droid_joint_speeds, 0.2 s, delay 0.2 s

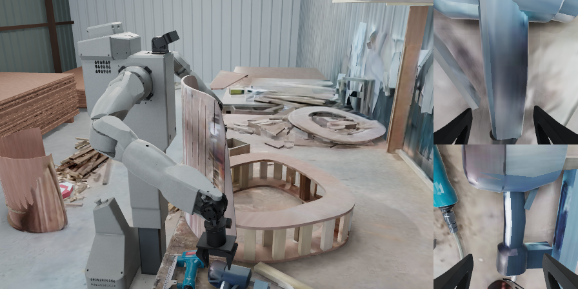R joints -32 -82 47 56 -3 20 73, 456 -805 154, 5 11 -99, 99 -17 3, 65. L joints 17 95 -69 -78 26 -12 41, 292 728 21, 10 -19 -98, -93 -36 -2, 60. Camera 560 -1745 881, -11 93 -34, 99 12 0

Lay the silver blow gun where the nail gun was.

[-0.01, 0.01, -0.01, -0.01, -0.01, 0.02, 0.02, 0.28, 0.02, 0.22, 0.05, -0.13, 0.08, -0.01, 0.15, 0.33]
